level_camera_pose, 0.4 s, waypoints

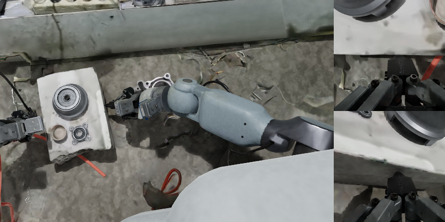R -189 1099 301, -81 58 10, -23 -46 86, 0. L -388 1097 253, 25 89 39, 21 34 -91, 0. Camera 1184, 0 97 25, 100 0 0
R453775325419558510477454586000 L403774313525589539521534409000

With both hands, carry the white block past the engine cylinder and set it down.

R448768323417555508478454586000 L410771316529586541521536409000
